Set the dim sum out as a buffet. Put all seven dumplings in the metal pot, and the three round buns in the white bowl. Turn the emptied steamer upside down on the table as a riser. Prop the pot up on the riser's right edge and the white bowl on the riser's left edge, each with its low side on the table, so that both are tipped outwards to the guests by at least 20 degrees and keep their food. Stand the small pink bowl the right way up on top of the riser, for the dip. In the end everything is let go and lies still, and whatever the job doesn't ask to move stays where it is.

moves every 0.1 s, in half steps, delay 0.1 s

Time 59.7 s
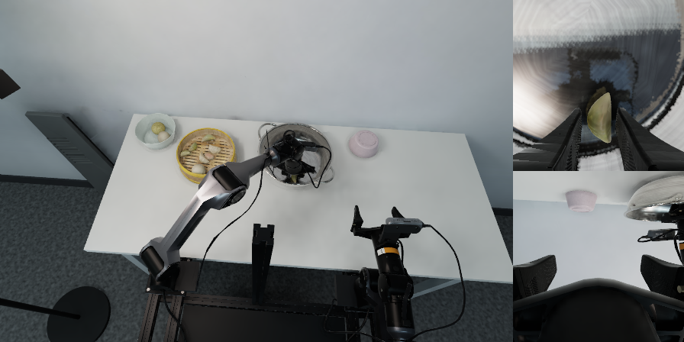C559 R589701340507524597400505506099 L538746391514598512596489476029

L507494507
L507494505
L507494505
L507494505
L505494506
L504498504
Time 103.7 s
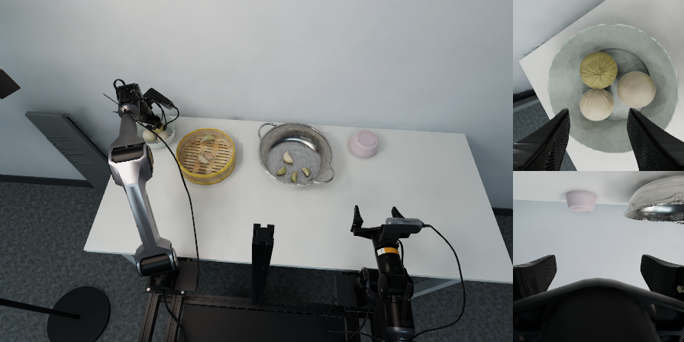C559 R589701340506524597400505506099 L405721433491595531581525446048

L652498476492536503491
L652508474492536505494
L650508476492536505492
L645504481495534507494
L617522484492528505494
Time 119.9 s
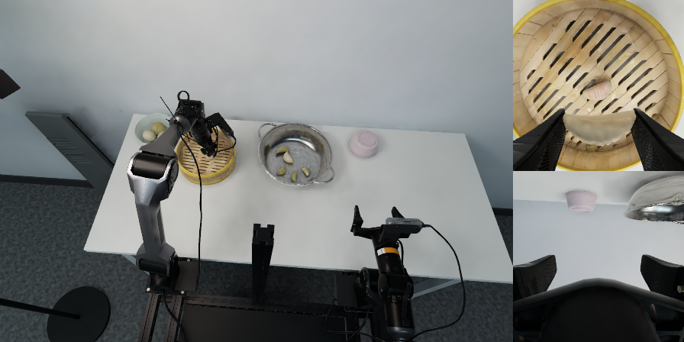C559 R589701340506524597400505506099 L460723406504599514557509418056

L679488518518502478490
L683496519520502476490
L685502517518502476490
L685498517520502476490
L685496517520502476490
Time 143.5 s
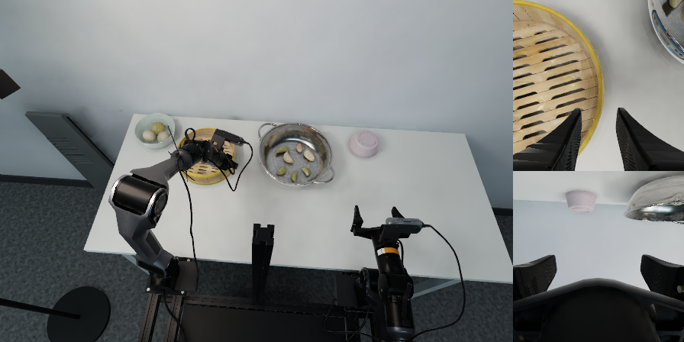C559 R589701340506524597400505506099 L475724392522589541590498456030

hold
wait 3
L505512508
L510522517
L517540526
L524550534
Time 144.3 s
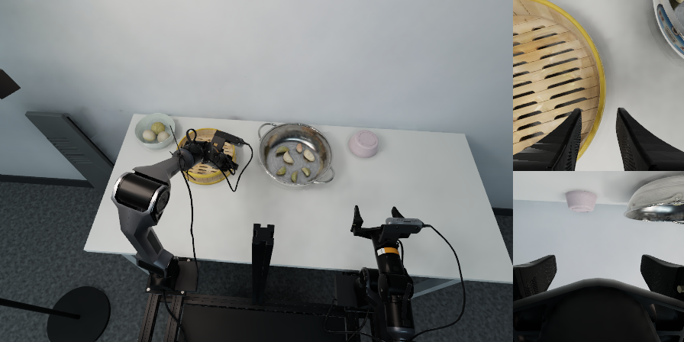C559 R589701340506524597400505506099 L475728393521589540590498457030

L524548536
L526544534506502497500
L523530528506504497500
L521520524506504497500
L518506516
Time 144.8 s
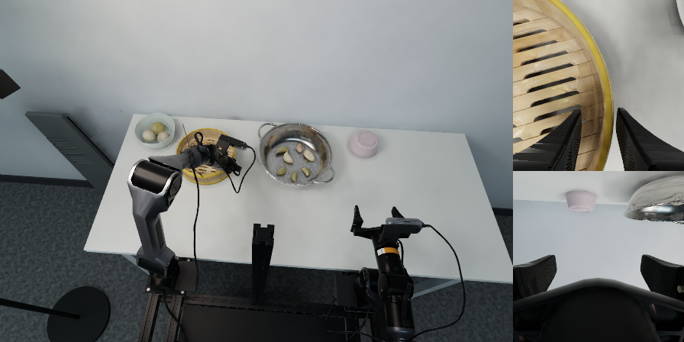C559 R589701340506524597400505506099 L477739398521590539590498458030

L513498513
L513492509504502500470
L513492507502502500470
L511492507502502500485
L509492505502500498493
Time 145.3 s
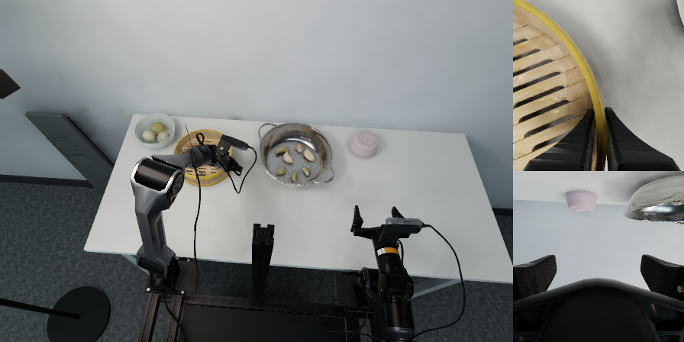C559 R589701340506524597400505506099 L478740399521589540590498457008

L509492505502502498493
L507494505502502500493
L507476505
L506462503504500498493
L504442502
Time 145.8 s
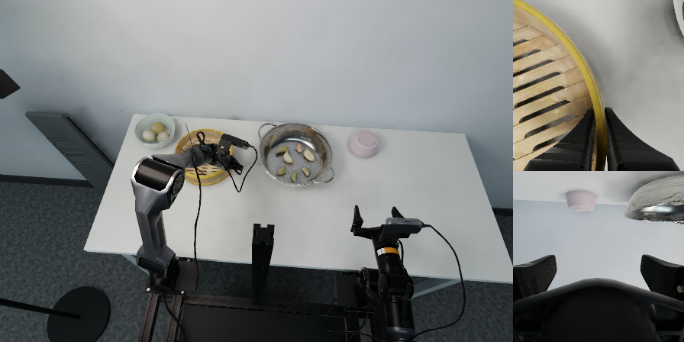C559 R589701340506524597400505506099 L479739399522589540590497457008

L500426500
L498436500502500500493
L496452498500502502494
L494468501
L496476504504502502494
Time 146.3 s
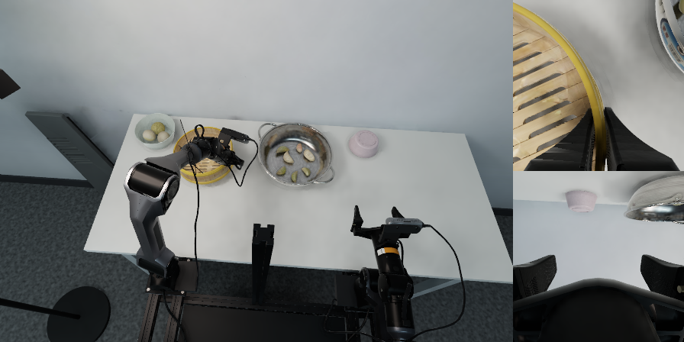C559 R589701340506524597400505506099 L480731398522590538591495458007

L497480506508502501494
L497480508508502501494
L497478510508504501494
L497480510508504501494
L497484508506502501494
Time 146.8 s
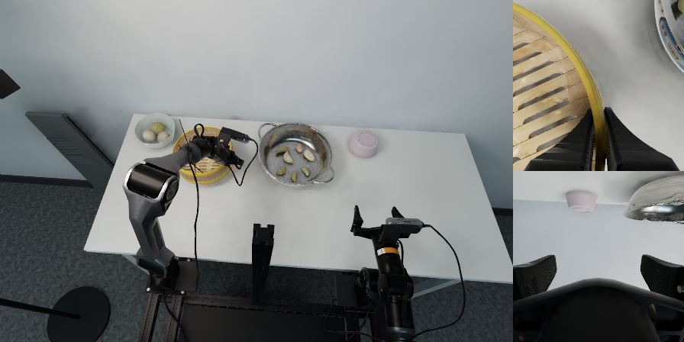C559 R589701340506524597400505506099 L480730398522590538591496458007

L499488506
L499494506
L500496504
hold
hold
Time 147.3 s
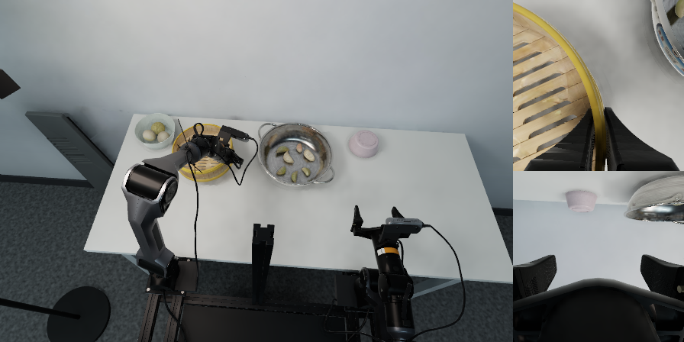C559 R589701340506524597400505506099 L479728399522589539590497457007

hold
hold
R498486504496500504500 L504490498499494494494
R495470507493500509500 L508480495497490486494
R484454520481500530489 L517458488489478473494
R473448531469500547489 L526440481482468462494
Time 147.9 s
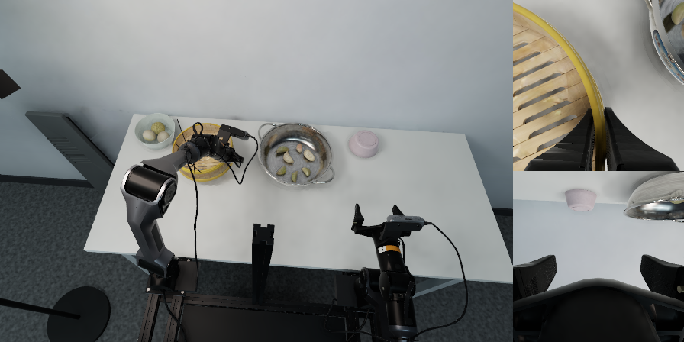C559 R588698341506526596400503505097 L480726399524589540591494459007

R454454543461500566487 L536422476474456446494
R441464550455500575491 L543410473467446437494
R423474556450498582488 L549406471461446430494
R412478561447498586491 L553406468458446426494
R398478565445496590488 L555408468454452424494
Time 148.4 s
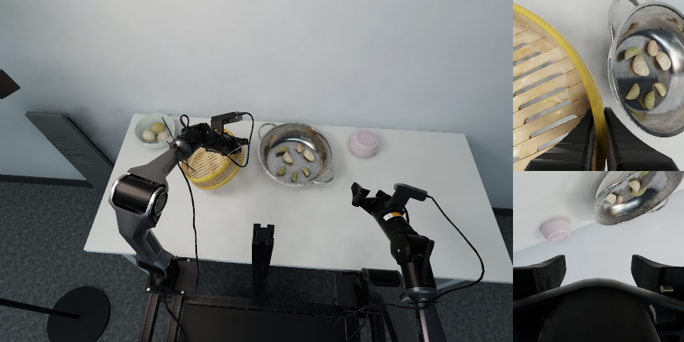C559 R579689351488551585409459511075 L489709395544582537589455494007

R386476568443496594491 L557410470452454423494
R377472571440496597488 L557410470448460421494
R369468574438494599491 L559412470443462419494
R365460576438492599488 L559414468441468420494
R361454579436492601492 L559416468439472418494
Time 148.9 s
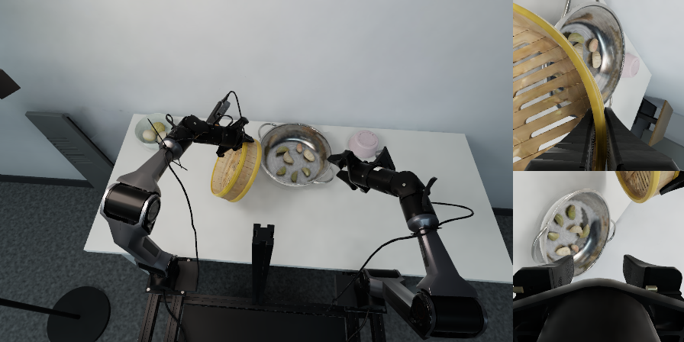C559 R556683367448560560451421536055 L500690390570563533552423537007

R369450578438492599489 L553426468442478426494
R377446575440490597492 L547438471445484431494
R411454551455490573494 L536454476456490446494
R439462530471492551500 L528464479465496457494
R467474509485494528500 L520478482477500472494
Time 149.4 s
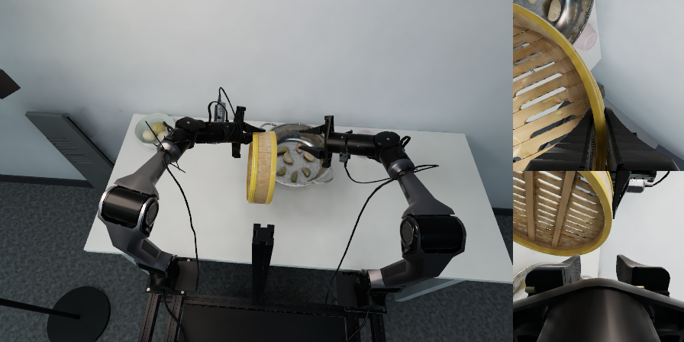C559 R534676384416537539498426567041 L509676388587539531511424565007

R480482500493496515500 L514488482482502482494
R487488495497496508500 L510494483485502488494
R489492495499496506500 L508496483487504489494
R491492495498496504500 L508496483487504489494
R491494495498496504500 L510498485487504489494
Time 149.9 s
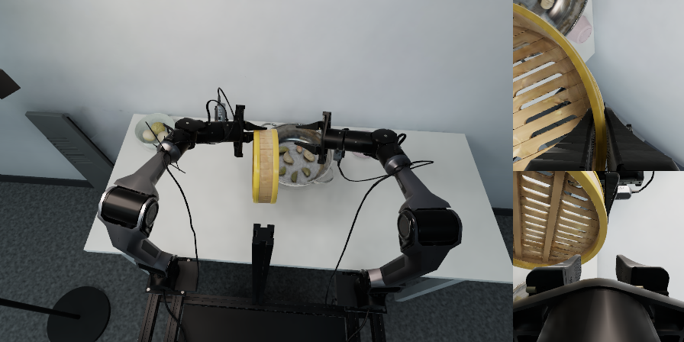C559 R532675385413532538504428570040 L510674388588535531506426567007

R493494495498496504500 L509498487489502491494
R496496496 L505498491493502495494
L504500496
hold
hold
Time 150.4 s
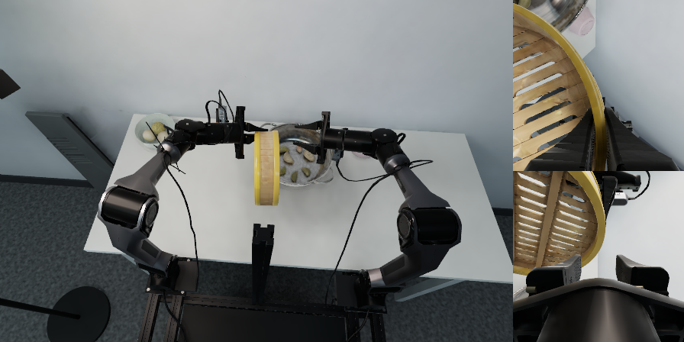C559 R531674385412531536504429570040 L511674386590533528504429571007

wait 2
R490498501500498498500
R478496500500496498500
R460494500500492496500
R448496501499490494500
R448500503501492492500
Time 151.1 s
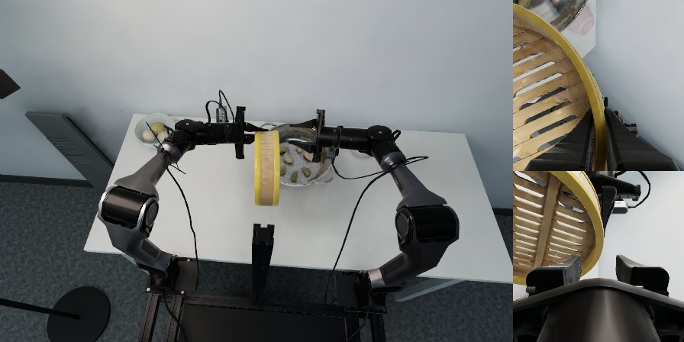C559 R525672384410530532501429571040 L511674386590533528504430571007

R452504505501496492500
R460508506501500494500
R467508507
R477508508
R483506510
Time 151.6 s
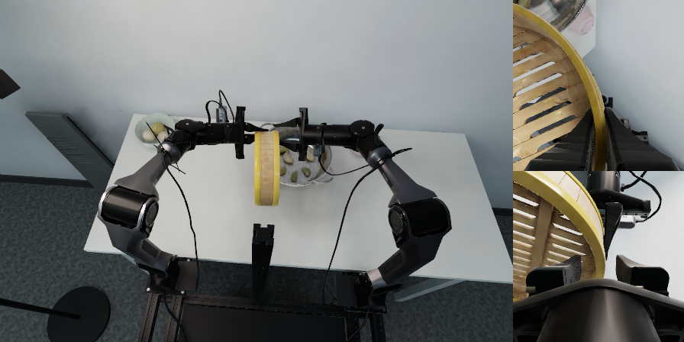C559 R515672384409532527497430571040 L511674386590533528504430571007

R493506509
R499506508
R503504508502504496460
R503504508502504496460
R505504508502504498476
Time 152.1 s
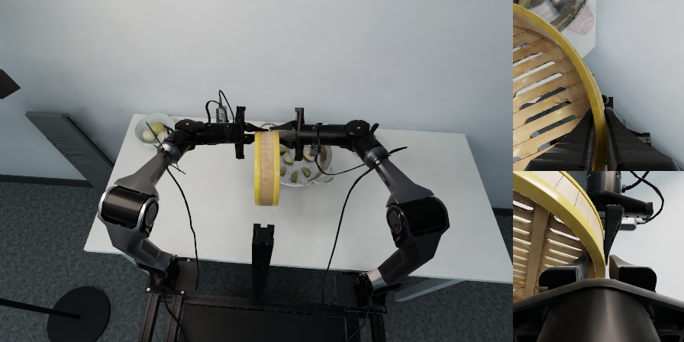C559 R513672384410532528497430571018 L511674386590533528504430571007

R505506506502502498489
R502506504502502498489
R502506504502502498489
R502506504
R502504504
R502504502
R502504502
R502504502
R502504502
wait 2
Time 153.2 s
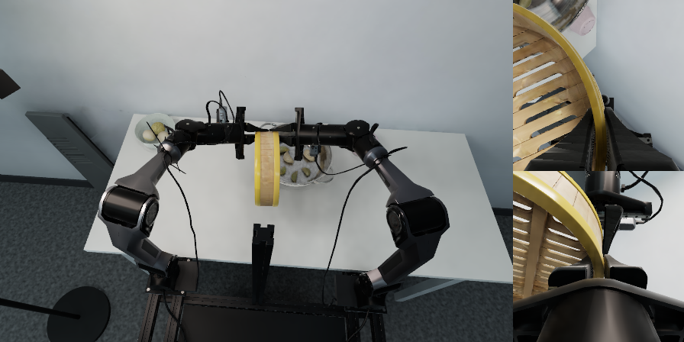C559 R513672384410533528497429571012 L511674386590533528504430571007

hold
L500496500500500500524
L500496500500500500524
L500498500500500500516
R495486492494496505490
R493486491493496507490
R493486491495496507490
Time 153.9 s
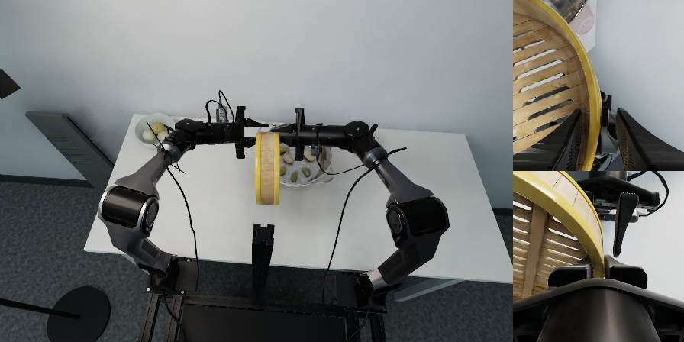C559 R514674386412535531496428569012 L511674386590533528502431572029

R493486491496496504490
R495486492 L479496494
R496488496 L461490488
R489480491508494495490 L425504490497496508500
R480474486517490486490 L395522495490492517500
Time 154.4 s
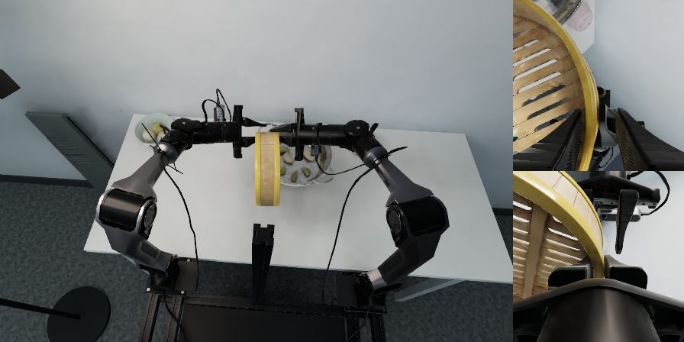C559 R513673385411534529495429570012 L508671385591532528503429571029

R459468472529480471490 L379566515477484533500
R444464460540472460490 L373604533466478544500
R433468453549464451490 L368622544463472554500
R429480451557458446490 L362624550466470558500
R431504455559454444490 L357620553468466564500
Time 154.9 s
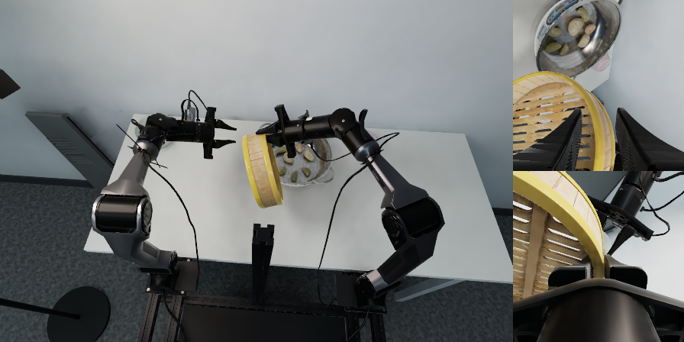C559 R502666377415549520465419548012 L484683389576556531510442581029

R435522458561452443490 L353616553473464567500
R438540464561450445490 L345610556477460569500
R440550468563446447490 L341606557481460570500
R441562470565442449490 L337600557485460572500
R439570472565438451490 L333592557488462574500
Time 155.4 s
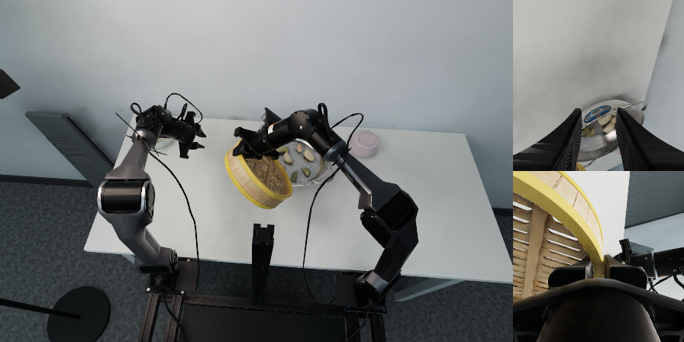C559 R488673366433573512426433498012 L456704399535588531514462592029

R437582474564434453490 L333586557491464571500
R437590476564432455490 L335580557493468569500
R439606476560430458490 L337576557497472565500
R437618478558430462490 L339570557498474561500
R438624486553434468490 L364552546503480550500
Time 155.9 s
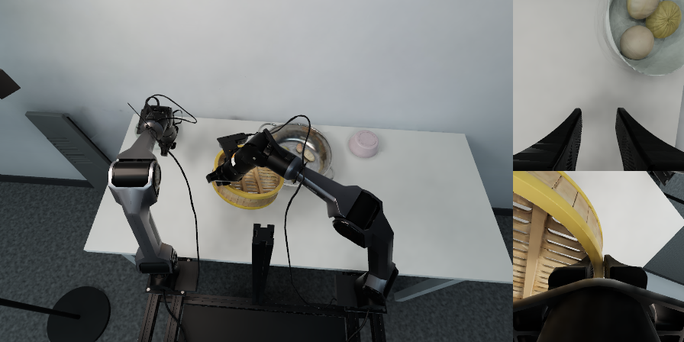C559 R475695356455588512424469443012 L424721410483595526508475596029

R441630490549438473490 L391534537504484538500
R451624497540450480490 L434518523504492524500
R460616504533460487490 L465510514503496512500
R473592511526474495490 L483508506
R482572516520482502490 L488508505
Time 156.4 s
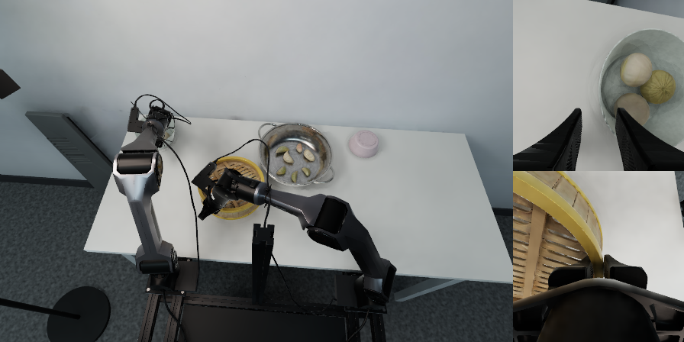C559 R467724349468593515444494417012 L409726415463589525506475597029

R486548520517488506490 L488510505
R486530520515488507490 L488510505
R486516518515490507490 L490508503
R490514515513490505490 L494504501
R491512513510492503490
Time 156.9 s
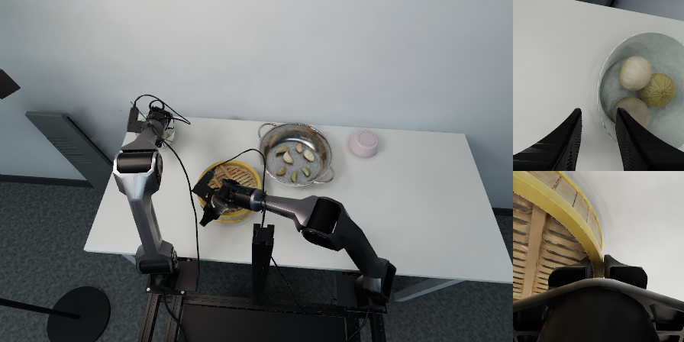C559 R465733350466592518447497415012 L408727416462589526506475597029

R493508513510492501490
R495508511510492501490
R495506511508492501490
R495506511508492501490
R495506511508492501490
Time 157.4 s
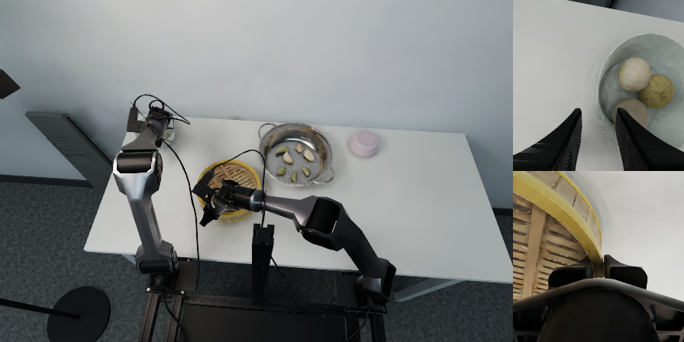C559 R465733351466592519448498415012 L407727416462589526506474596029

R495504509508494501490
R497500506506496501490
R498498504
R498496502
R500494502
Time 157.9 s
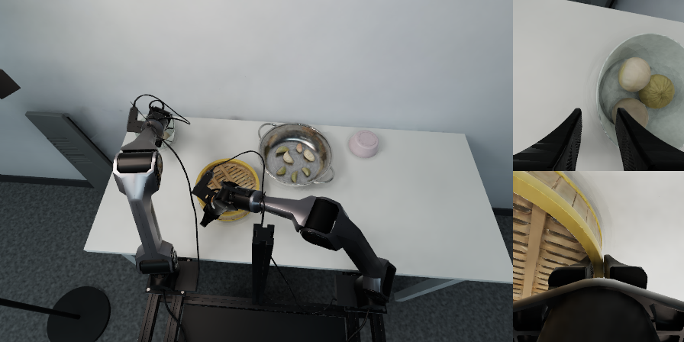C559 R465735352465591520450500414012 L407727416462589526506474596029

R500494500
R500496500
R500496500
R500496502
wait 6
R500498500500500500521 L494512505
R498498500500500500521 L491522507
R500498500500500500515 L483538514
R500504498 L480548518
R504484496496504502500 L478550518
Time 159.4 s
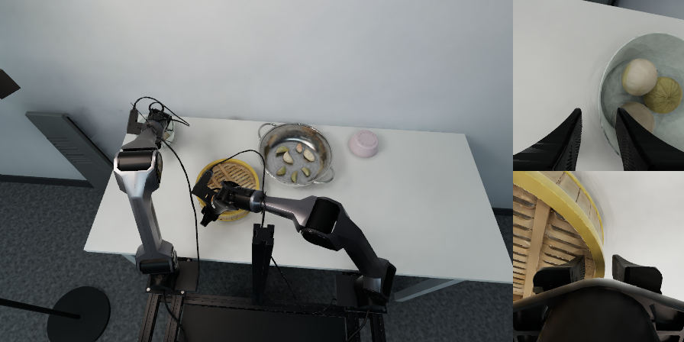C559 R465734352464591522452502413031 L406732417462589525506475597029

R507462493 L478544520
R525440491498506502500 L484532520
R545430491496508500500 L488520517
R577432504496516498506 L494506517
R605442521496524496506 L495496515
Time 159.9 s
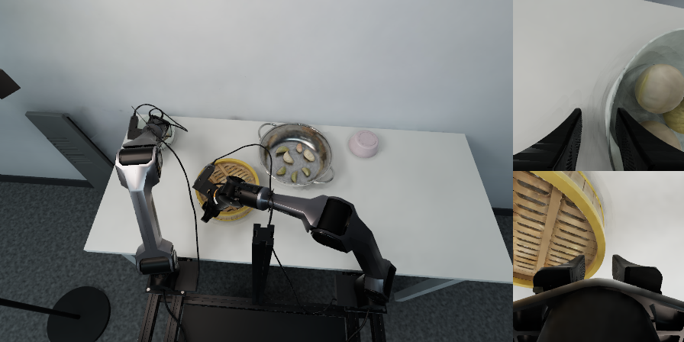C559 R467722352461589524451502413033 L402741418462589524506477597029

R635464544496534496509 L497492512504500502471
R653482561498540496507 L499492510504500502471
R662500570498544498510 L499494506502500500485
R662508572500544500507 L500496504502500500495
R660510574500544500510 L500496502502500500495
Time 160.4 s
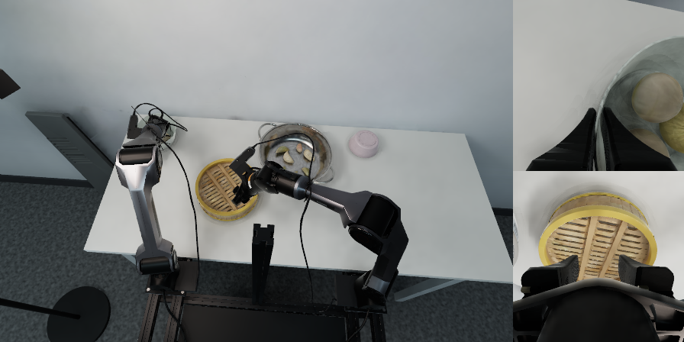C559 R496713363468589532431502427048 L402741419462589525506475597006

R660510574500542500507 L500498502502500500495
R660510572502542502510 L500482504
R660510570502542502507 L501466506504500500495
R660510570502540500510 L500454504
R660508570500540500507 L501438506
